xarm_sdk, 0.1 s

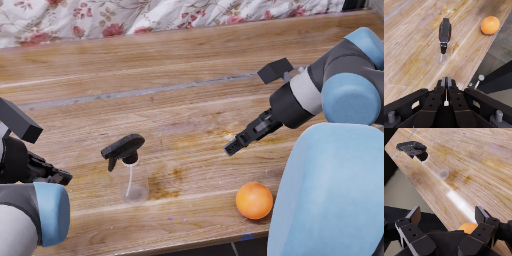R 383 -120 179, 12 65 -75, 64 -63 -44, 85. L 353 207 198, 28 -53 -80, -83 -55 7, 1. Camera -191 87 845, 68 -14 -72, -20 -98 0
right.set_servo_cartesian([382.7, -119.6, 179.3, -149.8, -29.4, 29.5])
right.set_gripper_position(850)
left.set_servo_cartesian([352.7, 207.1, 198.1, 175.0, -36.4, -53.7])
left.set_gripper_position(14)

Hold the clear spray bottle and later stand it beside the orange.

right.set_servo_cartesian([391.3, -79.9, 150.4, -151.3, -42.9, 41.4])
left.set_servo_cartesian([359.2, 194.7, 178.2, 177.7, -42.4, -58.0])
left.set_gripper_position(0)
